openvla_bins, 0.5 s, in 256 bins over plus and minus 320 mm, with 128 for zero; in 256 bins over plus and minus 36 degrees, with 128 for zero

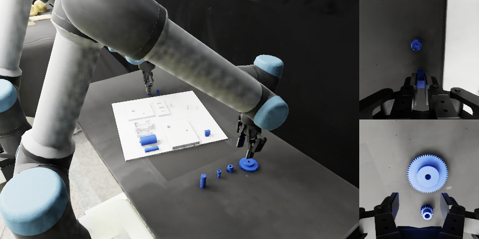R 210 93 891, -10 83 54, 31 54 -78, 50. L -144 -143 1290, 0 82 58, 32 55 -78, 9. Camera 660, 0 -82 -57

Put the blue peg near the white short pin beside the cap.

128 128 128 128 128 128 150 128 129 129 128 128 128 0
